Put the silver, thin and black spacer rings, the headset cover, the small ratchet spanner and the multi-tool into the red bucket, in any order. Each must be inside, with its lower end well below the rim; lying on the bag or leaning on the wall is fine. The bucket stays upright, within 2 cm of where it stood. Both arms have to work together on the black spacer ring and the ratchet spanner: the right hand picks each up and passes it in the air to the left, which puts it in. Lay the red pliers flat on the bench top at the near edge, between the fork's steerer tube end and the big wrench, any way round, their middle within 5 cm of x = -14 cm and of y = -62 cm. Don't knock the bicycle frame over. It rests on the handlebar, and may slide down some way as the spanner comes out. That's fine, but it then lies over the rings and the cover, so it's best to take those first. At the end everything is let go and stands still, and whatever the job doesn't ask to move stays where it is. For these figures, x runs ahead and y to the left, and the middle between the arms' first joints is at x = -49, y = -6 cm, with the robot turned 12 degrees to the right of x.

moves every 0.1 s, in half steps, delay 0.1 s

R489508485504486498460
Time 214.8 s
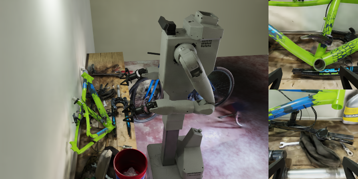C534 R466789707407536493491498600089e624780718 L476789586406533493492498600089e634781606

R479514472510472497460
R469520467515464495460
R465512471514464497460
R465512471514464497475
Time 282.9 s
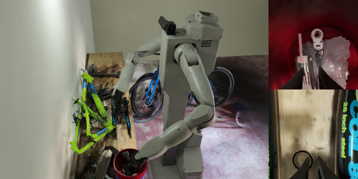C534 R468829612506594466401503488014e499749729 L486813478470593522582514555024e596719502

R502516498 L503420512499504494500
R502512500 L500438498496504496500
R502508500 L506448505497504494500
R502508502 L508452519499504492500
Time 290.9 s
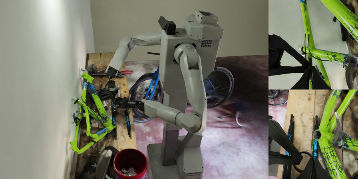C534 R458774608510582444401501485003e485717742 L463775609407514534506597475005e592748518

hold
R500500500500500500514
R500500500500500500510
R481502506500500500508 L523496492
R463506513 L542492486
R456516536500498504540 L542492460503498492496
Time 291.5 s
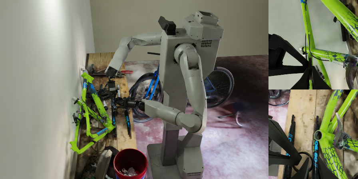C534 R460774607514581443402504483013e485717742 L464774609407514534505597475005e593746517

R440528561503502512540 L528494436505494484496
R427538590507504515530 L516494417506488480496
R421554611513508515510e528516561 L504492398504482482496
R449540594503502506500e533528557 L512494417506486474496
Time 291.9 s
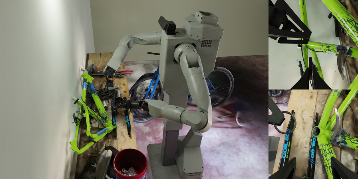C534 R453777616512581443402500480054e486716746 L469772598407522530516597481005e597735510

R482534565498494502500 L521498430511488471496
R490538559500492502500 L521498432511488467496
R480532566 L517500425511486467496
R471530572502498504500e528520539 L515498425511484467496
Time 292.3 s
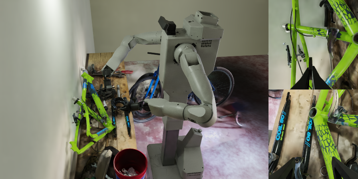C534 R449783628512581442403498477056e491719754 L471771583410537524537593492005e598718502

R473532572500496504500e531526537 L516500433511486467496
R488528543 L514500459506492478496
R494534546502498500500 L510498461504494480496
R493518527 L509500473505494484496
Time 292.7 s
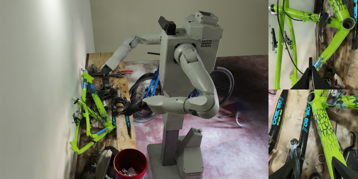C534 R444788639512581442403496475056e495721761 L473770572417552519554584502005e596699497

R488520539500496504500 L510498461506492480496
R487516533e515514513 L505494468503494486496
R482526546e520518518 L506494454506490478496
R485538553502498502500 L507492442511486473496
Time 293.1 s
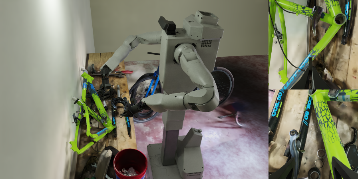C534 R443790644511580442404494473056e497722763 L476770566424562518564576510005e593686496

R484546563 L507490428513484467496
R482548567502500504500 L503484424509484469496
R480552558 L503484428511484469496
R485558553500500504500 L505486430513484469496
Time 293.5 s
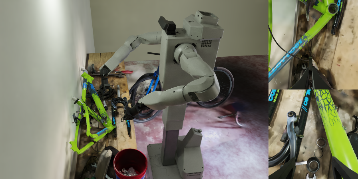C534 R439797654511580441405492471056e500724766 L478769554438576518578558524005e591671497

R486566541500502504500e522534504 L505488426513484469496
R491570531500504504500e522540500 L505488426511482469496
R496580520500506502500 L505488426511482469496
R499580512502506500500 L507488426513484469496e491472505
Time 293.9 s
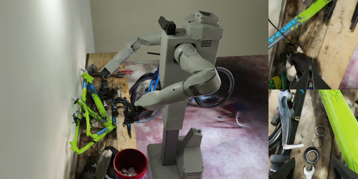C534 R436808661507580440404489474056e504729767 L481769542455587520585535538005e591663498

R496578500502506498500 L505490422511484471496
R495572489502506498500 L506492420509484473496
R497546490 L511500425508488477496
R503520494 L513502423508490481496
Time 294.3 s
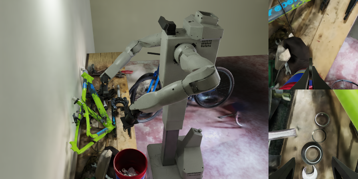C534 R435821662505580441403490479056e504735764 L482766527471593523586515549005e589659499

R502504498 L513502423505492486496
L511502425505492490496
L511506427503496494496
L511510427502496496496
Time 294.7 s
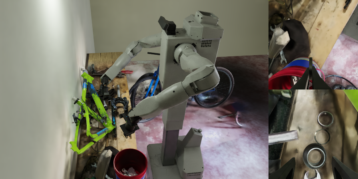C534 R436823661506581441403491478056e505736763 L484767513478594526585505553005e589658499

L511516427
L511520429
L510532435
L514544441
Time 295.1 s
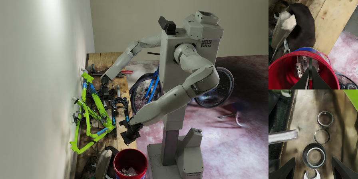C534 R436823662505581441403491478056e505736763 L486768499478594526584505554005e589661499

L513558451500500500496
L510566459
L509570467e509584489
L511576473e515600491
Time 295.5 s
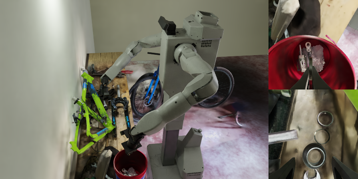C534 R436823662505581441403491478056e505736763 L487778488478595524584506554005e589670497

L508580479
L507572489
L509556493
L509552493
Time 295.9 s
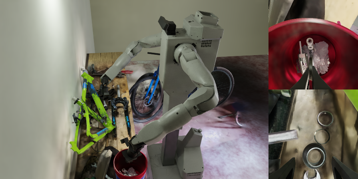C534 R436823662505581441403491478056e505736763 L487790484478594525585506553005e592689496

L505542494
L497546494
L498536498
L494536497
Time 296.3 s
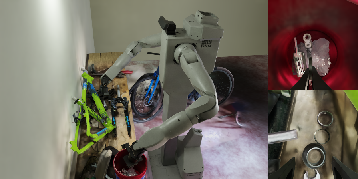C534 R436823662505581441403491478056e505736763 L489799482479595525585505553005e595703498

L498536496
L495530491
L494524497
L498520498
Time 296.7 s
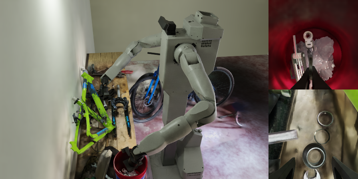C534 R436823662505581441403491478056e505736763 L489805480479594525584505554005e595712500

L498516498
L498514498
L498516500
L500516500
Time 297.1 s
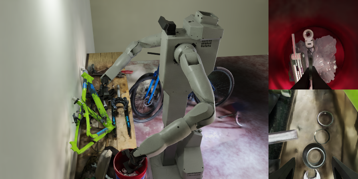C534 R436823662505581441403491478056e505736763 L489808480479594525584505554005e594716501

L498514500
L500510500
L498504500
hold
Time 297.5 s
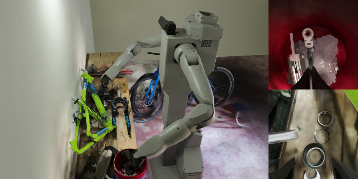C534 R436823662505581441403491478056e504736763 L489811479478594525584505554005e594718502

hold
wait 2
R496512498500502498500 L500502502502500500518
R494524497 L500500500502500500518
R493532491501504494500 L500500500500500500515
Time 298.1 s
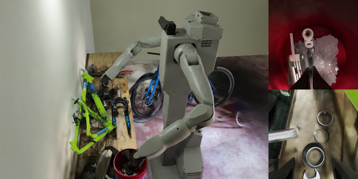C534 R435824662505581441403491478056e504736762 L488811479478594526584504554013e594719502

R500532482501506492500
R504524480501504494500 L499470508498502500500
R507516485 L499442512
R505510488 L499420514496504500500
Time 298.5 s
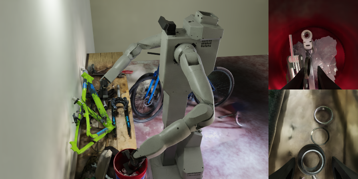C534 R434829660506581442402493480056e504739758 L489809481479594527584504554021e594716501

R501508494 L498442498494504499500
R501504494 L504450502494504497500
R502502496 L507458515
R502502496 L510464517
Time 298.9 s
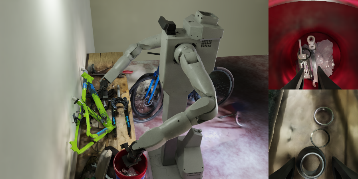C534 R434830659506581442402493480056e503739757 L487797483478594526585506552021e594702498

R502502496 L504458504494504497500
L500462504494504497500
L504476502496502498500
R500500498500500500478 L498464516498502500500
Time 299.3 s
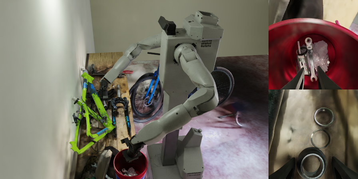C534 R434830659506581442402493481056e503739757 L487789485479595524586506551021e592687496

R500500500500500500478 L501474514
R500500500500500500488 L496450520
R500500500500500500489 L483444514
R500500500500500500489 L490442523498504502519
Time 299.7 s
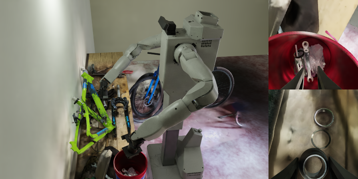C534 R434830659506581442402493481046e503739757 L488784489481595524586505551021e590677496

R500500500500500500489 L488440539500504502519
R499488508 L493450558502504504512
R500474516498498500490 L486454559501506508500
R504460520494496501490 L486462563501508512500
